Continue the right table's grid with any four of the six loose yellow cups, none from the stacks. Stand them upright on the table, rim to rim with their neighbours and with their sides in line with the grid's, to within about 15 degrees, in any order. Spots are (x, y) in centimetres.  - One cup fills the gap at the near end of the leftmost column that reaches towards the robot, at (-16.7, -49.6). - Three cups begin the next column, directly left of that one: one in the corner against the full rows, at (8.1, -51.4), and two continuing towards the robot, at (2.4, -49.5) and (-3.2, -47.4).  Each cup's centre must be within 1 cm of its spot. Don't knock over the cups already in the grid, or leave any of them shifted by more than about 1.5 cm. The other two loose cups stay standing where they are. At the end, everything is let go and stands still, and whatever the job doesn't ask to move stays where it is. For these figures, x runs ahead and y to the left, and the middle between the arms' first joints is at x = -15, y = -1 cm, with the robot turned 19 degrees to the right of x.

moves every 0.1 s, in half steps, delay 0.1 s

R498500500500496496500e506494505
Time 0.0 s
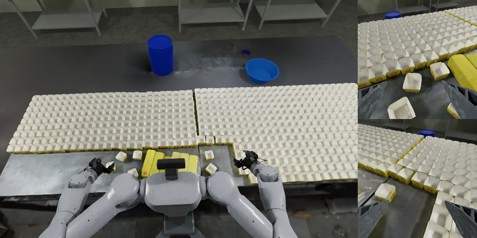C557 R584782367466556575591498542082e589715249 L383783358526559577594503466083e385700247

R496500502499482486500e518480518
R488500503498460474500e538464540
R474506504495440465500e552450563
R458516500494424461500e560444588
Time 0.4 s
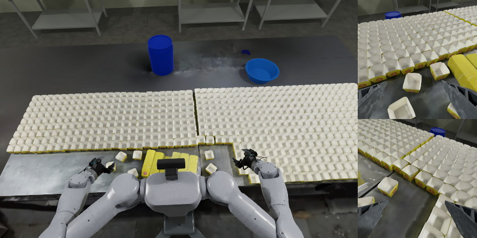C557 R581782367456565562570482569082e596709259 L383783358526559577594503466083e385700247

R442530493492408461500e562448610
R431548482489396463500e556462628
R426560471487390467500e547482641
R425568463484390474500e535504644
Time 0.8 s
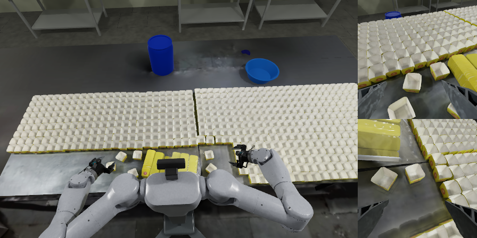C557 R568791362445581518499478598082e605704282 L383783358526559577594503466083e385700247

R429574459486396483500e521526639
R437574460489404489500e509544623
R447570463489416493500e498556604
R454558474492432495500e492556582
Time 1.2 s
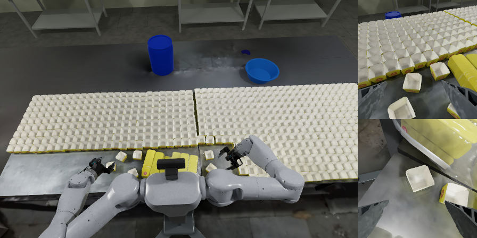C557 R559805354455586478438488578082e607710303 L383783358526559577594503466083e385700247

R463544485496450500500e489548557
R475528486498470502500e493532531
R489516491498490500500e497516512
R498504496
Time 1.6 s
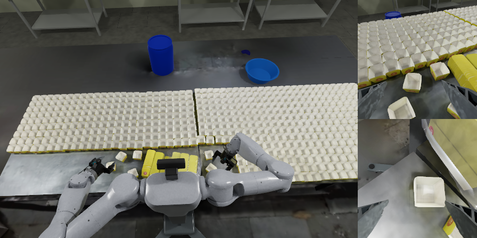C557 R555810352460586469425489566082e606716310 L383783358526559577594503466083e385700247

hold
hold
hold
R496510496500498500460
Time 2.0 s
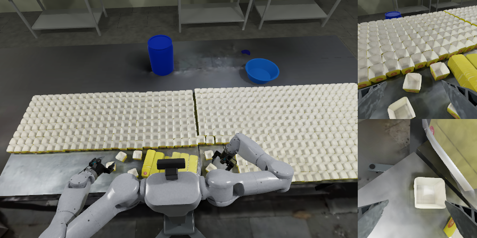C557 R555810352460586469425489566082e606716311 L383783358526559577594503466083e385700247

R493522491500498500460
R487528489498498502460
R489528487498500502473
R493518491498500500485
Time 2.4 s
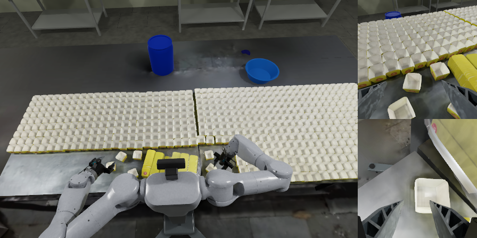C557 R553814351460586468425489565025e606718312 L383783358526559577594503466083e385700247

R493518491498500500495
R491522491
R487528489
R487528489
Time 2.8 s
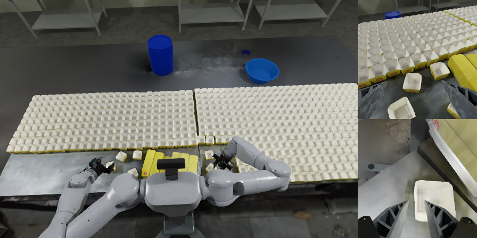C557 R552818349460586468425489565023e605719312 L383783358526559577594503466083e385700247

R491518491
R497508494500500500478
R500504498500500500478
R498502498500500500491
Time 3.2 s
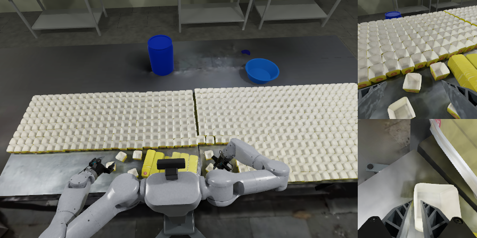C557 R550820348460586468425489565001e605720313 L383783358526559577594503466083e385700247

hold
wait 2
R500452500
R500404500
R503426510
